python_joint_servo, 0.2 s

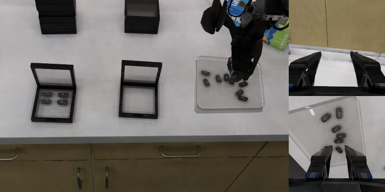R joints -9 45 3 -1 39 -71, 451 -385 40, 4 -2 -100, 88 -48 5, 28. L joints 5 -57 66 1 -16 0, 292 313 487, 99 7 10, 7 -100 -2, 65. Camera 1 0 701, 53 -19 -83, -21 -97 9
right.servo_j([-0.163, 0.791, 0.061, -0.020, 0.673, -1.243])
right.gripper.move(0.028)
left.servo_j([0.081, -0.994, 1.147, 0.015, -0.275, 0.006])
left.gripper.move(0.065)

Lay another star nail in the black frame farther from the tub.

right.servo_j([-0.161, 0.804, 0.057, -0.018, 0.663, -1.258])
right.gripper.move(0.027)
